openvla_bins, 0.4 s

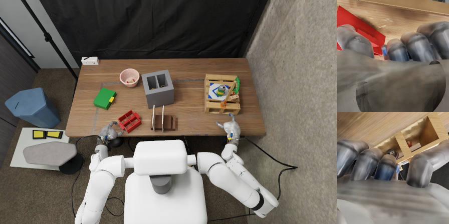R 382 58 1388, -47 -37 80, -86 39 -32, 95, tips -57 -118 216, -67 -232 217, -19 -163 137, 1 -167 131, 22 -172 125. L -354 122 1417, 47 5 88, -62 -69 37, 67, tips -50 126 216, -52 212 218, -11 152 136, 10 155 132, 31 158 127. Camera 1350, -1 -46 -89

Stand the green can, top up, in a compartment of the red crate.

128 128 128 128 128 128 255 128 128 128 128 128 128 128 128 128 128 128 128 128 128 128 121 131 121 128 128 128 182 128 128 128 128 128 128 128 128 128 128 128 128 128 128 128
